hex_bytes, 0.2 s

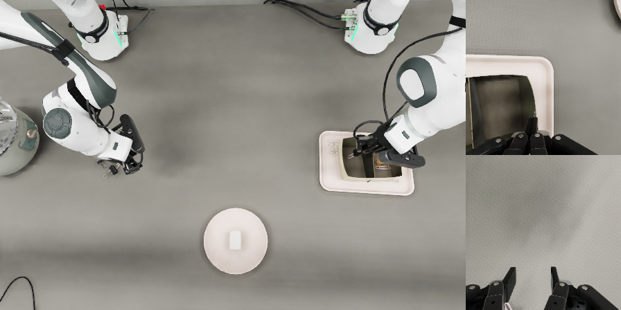R -365 952 327, 15 98 8, 47 0 -88, 46. L 340 899 325, -38 92 -3, -92 -38 5, 2. Camera 1035, -4 94 34, 100 4 0

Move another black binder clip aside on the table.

7357AD8058017A67C17BE8077307B08617FA806FFF
